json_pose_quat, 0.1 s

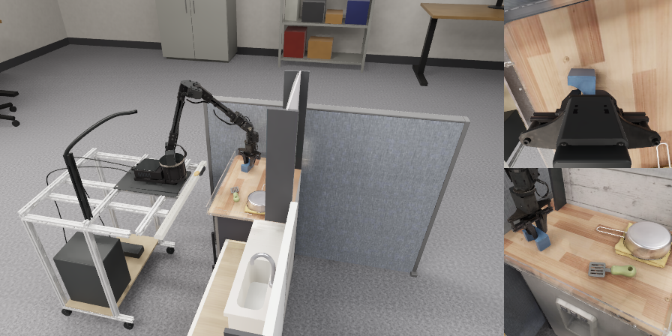R 267 146 33, 0 0 -100, 98 -19 0, 15. Camera 586 -1053 821, -21 81 -55, 97 24 0
{"arm": {"position": [0.267, 0.146, 0.033], "rotation": [0.001, 0.773, 0.634, 0.001], "gripper": 0.015}}

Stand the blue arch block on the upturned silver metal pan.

{"arm": {"position": [0.267, 0.147, 0.061], "rotation": [0.003, 0.775, 0.632, 0.004], "gripper": 0.000}}
